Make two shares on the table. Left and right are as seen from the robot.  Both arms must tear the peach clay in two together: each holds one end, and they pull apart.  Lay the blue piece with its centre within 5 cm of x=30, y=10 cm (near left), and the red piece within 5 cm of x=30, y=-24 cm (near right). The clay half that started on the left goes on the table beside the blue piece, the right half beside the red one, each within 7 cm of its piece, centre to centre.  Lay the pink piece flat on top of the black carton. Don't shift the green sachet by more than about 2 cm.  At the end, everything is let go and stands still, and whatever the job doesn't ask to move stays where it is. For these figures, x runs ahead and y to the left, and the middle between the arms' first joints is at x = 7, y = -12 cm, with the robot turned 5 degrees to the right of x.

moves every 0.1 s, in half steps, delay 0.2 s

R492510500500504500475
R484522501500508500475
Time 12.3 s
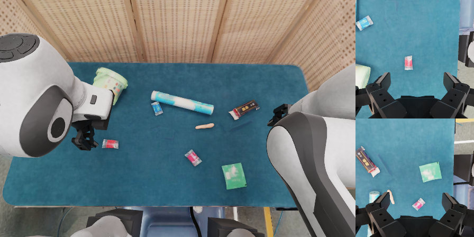C568 R569634288500600501488501401085e557551169 L443638297499600497492497400085e433551182

R463552502500516500478
R449572504500524500487
R435590506500528500500
R432594506500530500500
R432594506500532500500
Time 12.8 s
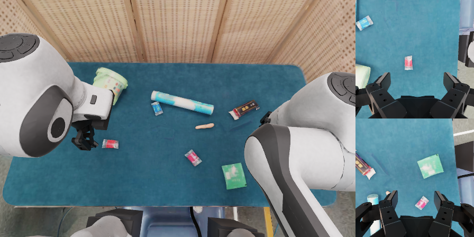C568 R561646288500600501474501404060e556550173 L443638297499600497492497400085e433551182

R432594506500532500500
R429594506500532500500
R429596506500532500500
R430596507500530500500
R432594506499532501500
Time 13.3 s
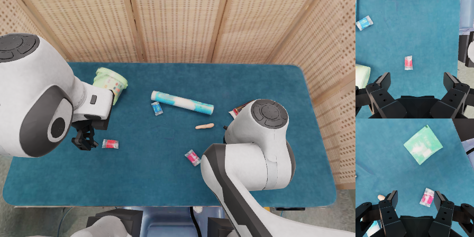C568 R543671289500600500446500416060e554545190 L443638297499600497492497400085e433551182

R435590506499530501500
R439584508500528500500
R452568507501522499500
R462554506501518499500
R479532506500510500500
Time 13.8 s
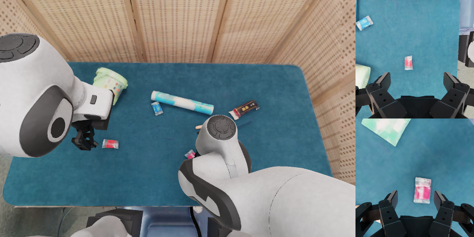C568 R526694289500600499425499434060e553545218 L443638297499600497492497400085e433551182

R486520505
R496508504
R499504501
hold
hold
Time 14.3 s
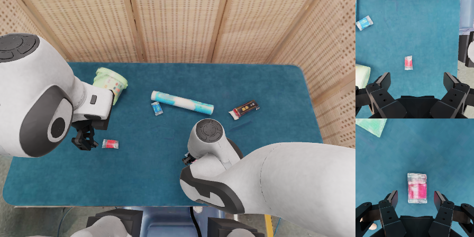C568 R521701290500600499421499438060e555548232 L443638297499600497492497400085e433551182

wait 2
R497516500
R494532500
R494546500
R496546501500498500500
R498530504
R498518504
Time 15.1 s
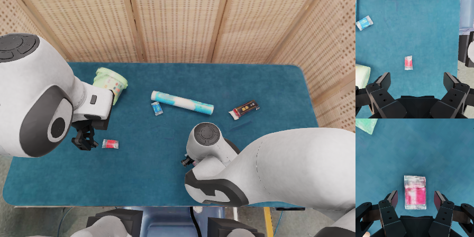C568 R521708290499600499421499438060e555551239 L443638297499600497492497400085e433551182

R501506504
hold
hold
hold
hold
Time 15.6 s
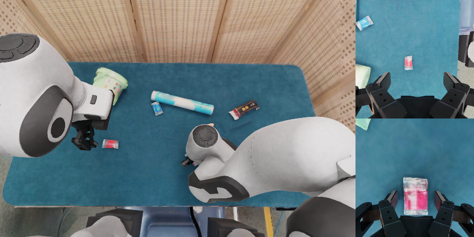C568 R520711290500600499422499438060e555554244 L443638297499600497492497400085e433551182

R500498500500500500460
R500498500500500500460
R500498500500500500460
R500498500500500500460
R497500497500500500462
R499500496500500500466
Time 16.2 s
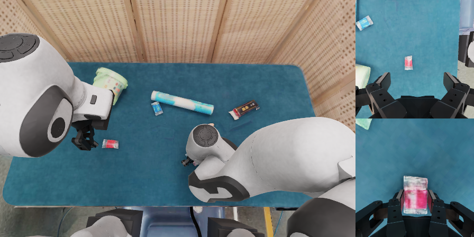C568 R521711290500600500422500438036e555553244 L443638297499600497492497400085e433551182

R500500497500500500466
R500500497500500500466
R500484497
R500468497
R514436512500486500490
R525418524501474499490
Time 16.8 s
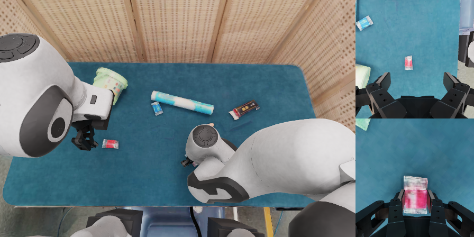C568 R520710289499600499422499438034e555552242 L443638297499600497492497400085e433551182

R555436547499464499490
R571464562499456499490
R589492584497452503490
R596496591499448501490
R593496588500446500490
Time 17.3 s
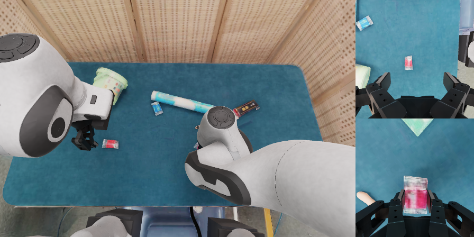C568 R529696298501600500441500419034e556547228 L443638297499600497492497400085e433551182

R592494587500446500490
R595494587500448500490
R594496590500448500490
R592494590500448500490
R593494588499448499490
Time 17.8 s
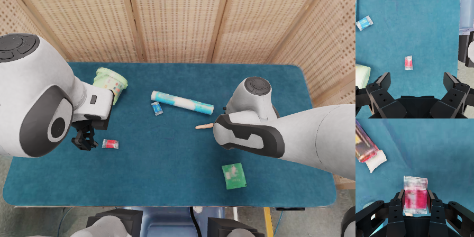C568 R557695322500600500494500400034e569552240 L443638297499600497492497400085e433551182

R595496587499448499490
R593498585500448500490
R571520568499460501490
R552538550499472499490
R523548525499486499490
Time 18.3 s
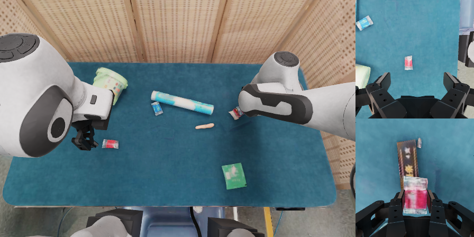C568 R581695344500600500541500409034e582560250 L443638297499600497492497400085e433551182

R512540516
R508522506
R505514506
R504508504
R505506506
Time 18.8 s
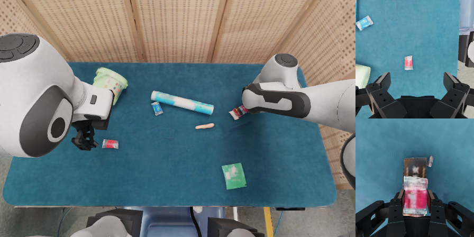C568 R585705348500600499549499413034e587568258 L443638297499600497492497400085e433551182

R505502506
R505500506
R505500506
R505500506
R503500503
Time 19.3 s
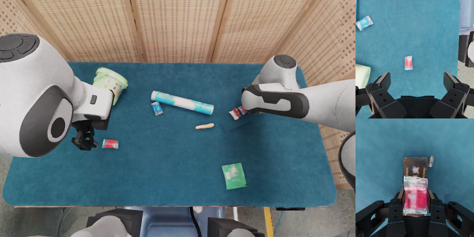C568 R586706348500600499549499413034e587569258 L443638297499600497492497400085e433551182

hold
hold
hold
R500498500500500500526 L505510509500506500471
R500498500500500500526 L512520516499512499471
R500496500500500500526 L530550538497528497475
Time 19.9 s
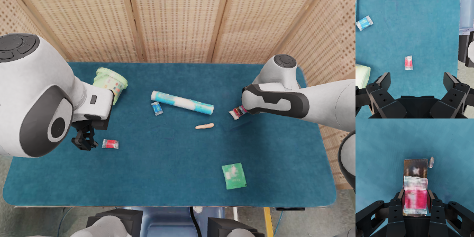C568 R586706349500600499549499413034e588569259 L443638297499600497492497400085e433551182

R500494500500498500518 L542568557497540494484
R500478500500498500509 L551582570497544494493
R500462497 L551582573497548494500
R497440494492518521500 L553582571496550493500
R493430493484534542500 L551584573496550493500
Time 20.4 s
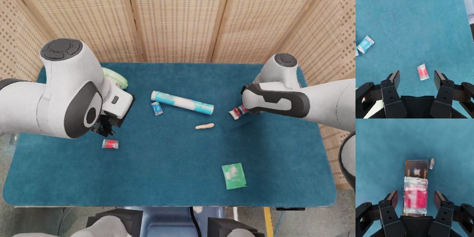C568 R586703350501600500550499413060e588569258 L453654309501600495459496409056e434545204

R499426499484538553500 L550584574496550493500
R496430501484538553500 L553582574497548494500
R486454500487526539500 L554582573497548494500
R490468501492514524500 L554584573496550493500
R490486501497506511500 L551582570496548493500
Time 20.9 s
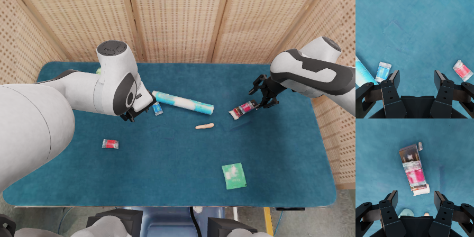C568 R586687349467594493522501402059e594566251 L465674325502600491424496435056e441545235

R492494500 L548578570497546494500
L539560557499538496500
L531548545497528497500
R499496501 L516528529499516499500
L511518517499506499500
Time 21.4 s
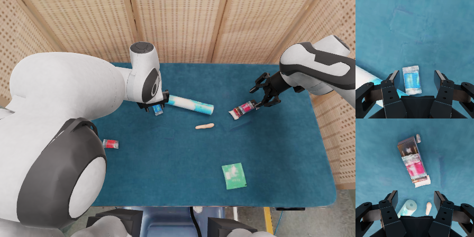C568 R585684349457590492516499401059e597567251 L479696343502599487403499476056e452559262

L505506506
hold
hold
hold
hold
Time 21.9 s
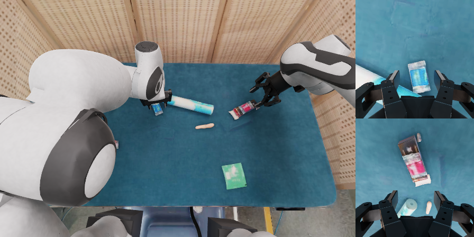C568 R585684349457590492516499401059e597567251 L481700346503599487402500481056e453563267

L499512501500500500490
L497522503500502500490
L496538504500502500493
L496544504
L498538504
L500530503
L500516503
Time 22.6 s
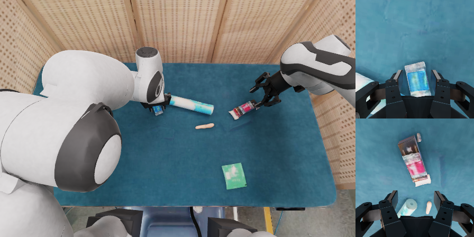C568 R585684349457590492516499401059e597567251 L480707347502599486402500482046e453566271

L499512501
L499504501
L501502501
hold
hold
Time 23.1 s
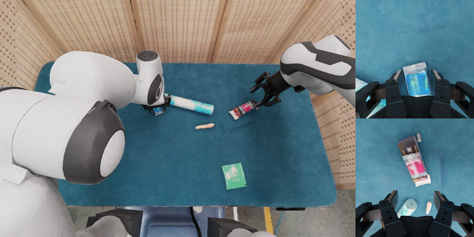C568 R585684349457590492516499401059e597567251 L480711347502599486402500482046e454568273

L501502501500500500460
L501500501500500500460
L500502500500500500460
L499504499500500500465
L500504500500500500464
L500504500500500500464
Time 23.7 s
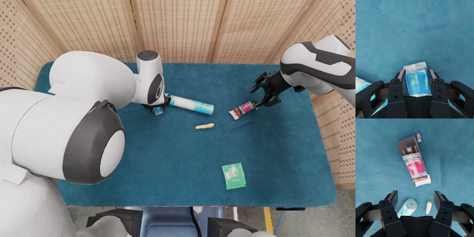C568 R585684349457590492516499401059e597567251 L480711347503599486402500482036e454568273

L500504500
L500504500
L500504500
L500504500
L496496484
L493490471
L485458446
L481426438499500499490
L469424420496500498490
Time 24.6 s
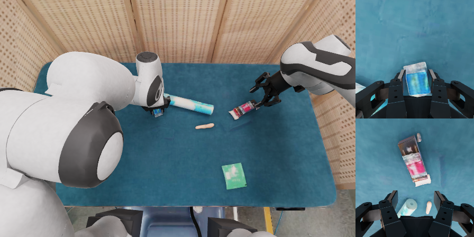C568 R585684349457590492516499401059e597567251 L479709343502599486402500482036e453566270

L458446405494500500490
L446482392494500500490
L443494386496500498490
L440498383494500497490
L440498383494502497490
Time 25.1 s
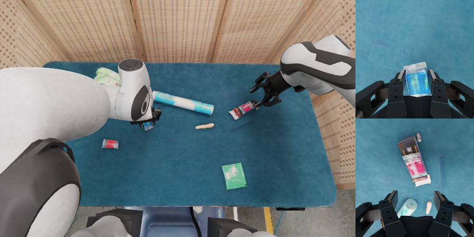C568 R585684349457590492516499401059e597567251 L469697320502598481402499482036e446552252

L440496386494502497490
L442496388
L442498388496500498490
L445500388496500498490
L455522416496500498490
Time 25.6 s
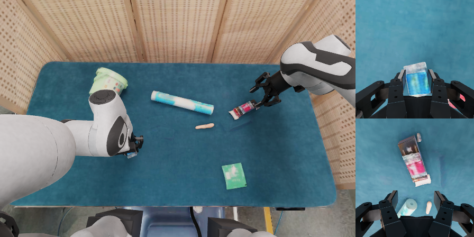C568 R585684349457590492516499401059e597567251 L453697290504597476401500483035e440545235

L467540441
L484552471
L493546487
L500528500
L503516500
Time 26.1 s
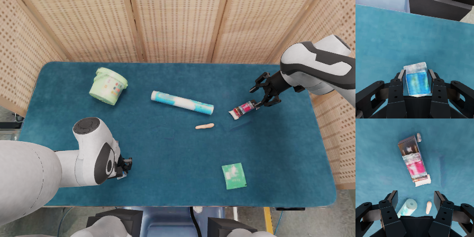C568 R585684349457590492516499401059e597567251 L444705273504596474401500483035e438544231

L503508500
L500508497
L500506497
hold
hold
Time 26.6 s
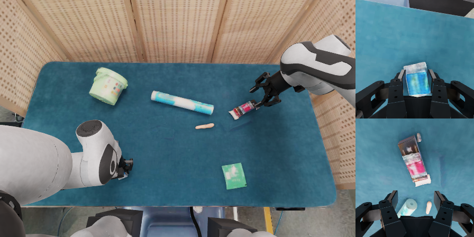C568 R585684349457590492516499401059e597567251 L444709274505596474401500483035e440546238

hold
L501498499497500500525
L501496499497500500525
L500494500500500500525
L497494500500500500517
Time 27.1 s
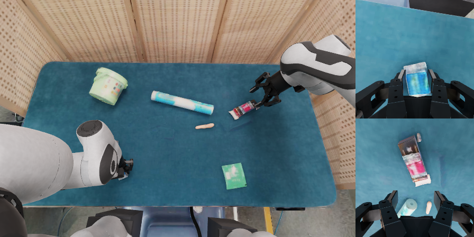C568 R585684349457590492516499401059e597567251 L445709273505596473401500483039e440546238

L497482497500500500509
L497470500
L492452512503486503500
L484446521503474506500
L476462536505456509500
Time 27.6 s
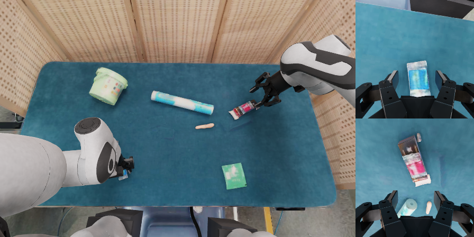C568 R585684349457590492516499401059e597567251 L445704275505596474402500481060e438545233

L474482543507442510500
L474502549508440512500
L476508547508438512500
L474510551510438510500
L474510551510440510500
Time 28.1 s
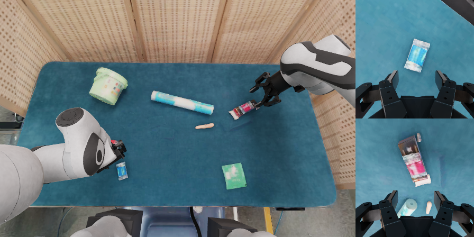C568 R585684349457590492516499401059e597567251 L439698285508598483423495437060e436544226

L476508550508438512500
L477508552508438512500
L476508550508440512500
L474510549508442512500
L482508533505464509500
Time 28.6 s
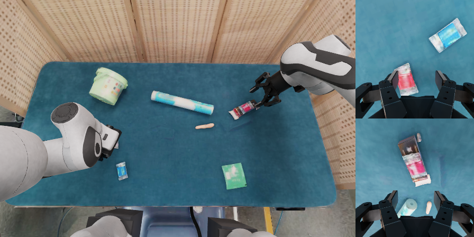C568 R585684349457590492516499401059e597567251 L432700299504600496473497404060e436545235

L488504522503486506500
L493502507
L496500504
hold
hold
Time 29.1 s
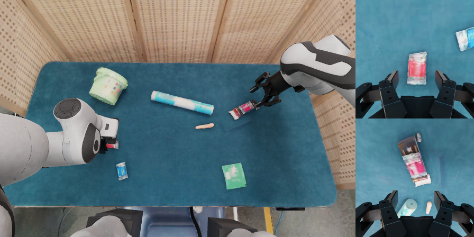C568 R585684349457590492516499401059e597567251 L429701306499600500495500400060e435547241

hold
L497518500500502500500
L497534500500506500500
L496546501500508500500
L497546503501506499500
L499530501
L500520500
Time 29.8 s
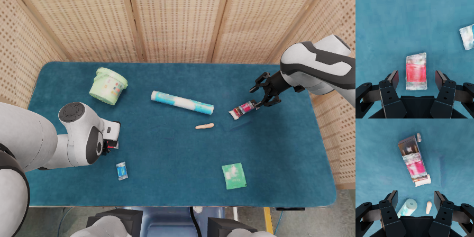C568 R585684349457590492516499401059e597567251 L428708306499600500491500400060e435549248

L501506501
hold
hold
hold
hold
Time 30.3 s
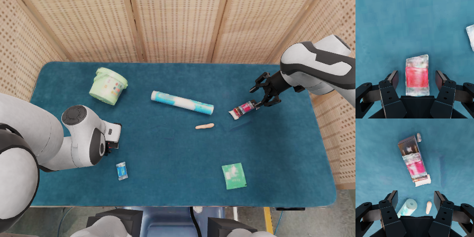C568 R585684349457590492516499401059e597567251 L428711306500600500491500400060e434552253

L500500500500500500460
L500498500500500500460
L500498500500500500460
L500498500500500500460
L500500500500500500462
L501502499500500500468
